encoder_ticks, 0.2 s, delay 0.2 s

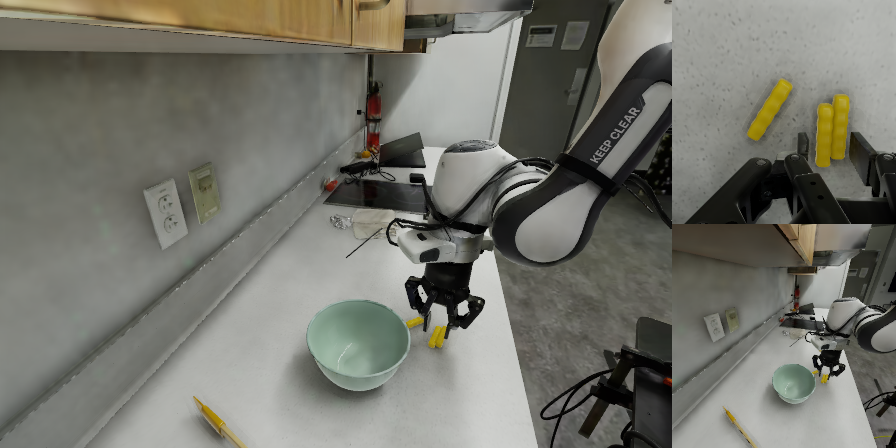R joints -19 24 23 -136 -21 157 -76, 498 66 27, 0 2 -100, -99 -14 -1, 32. Camera 344 542 484, 58 -68 -45, -77 -64 -1
1829,2319,2315,505,1812,3839,1179,32

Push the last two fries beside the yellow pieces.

1710,2098,2426,416,2020,3724,991,32
